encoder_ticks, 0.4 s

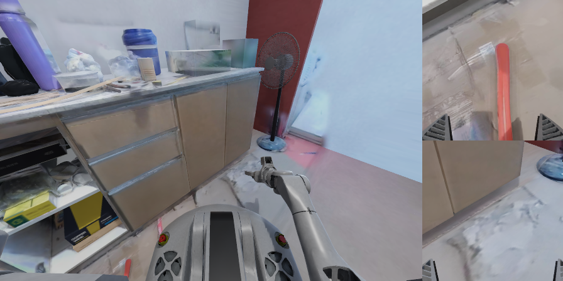R joints -68 1 0 -102 0 -54 1, 500 -225 393, 77 1 -64, 0 -100 -1, 119. L joints 41 64 131 -92 -100 -44 37, 22 473 143, 40 29 -87, 27 -94 -19, 89. Base. Camera -123 26 1034, 84 2 -55, 1 -100 -2
1271,2057,2052,885,2042,1434,2055,119,2520,2781,3533,1003,909,1553,2470,89,0,0,2048

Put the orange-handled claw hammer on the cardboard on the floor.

done
